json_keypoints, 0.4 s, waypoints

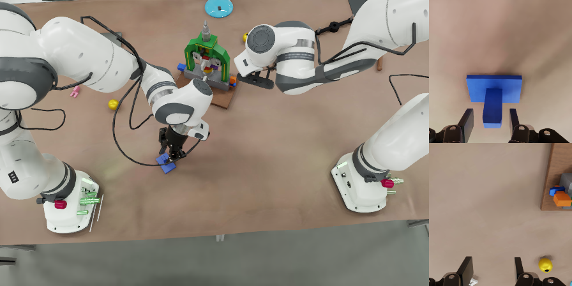R 365 -206 201, 46 -21 -86, 43 90 0, 50. L 90 180 58, -26 43 -86, -85 -53 -1, 43. Camera -315 14 1057, 41 -2 -91, -6 -100 -1
{"right": {"points": [310.4, -180.4, 305.1, 350.2, -237.8, 201.4, 380.2, -174.1, 201.5]}, "left": {"points": [121.5, 127.6, 162.0, 63.5, 163.0, 58.2, 117.3, 196.3, 58.7]}}

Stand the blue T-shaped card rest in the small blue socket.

{"right": {"points": [311.2, -180.3, 305.6, 350.8, -238.4, 202.1, 380.9, -174.9, 201.9]}, "left": {"points": [116.6, 133.5, 148.0, 75.8, 178.7, 43.9, 95.8, 191.1, 44.1]}}
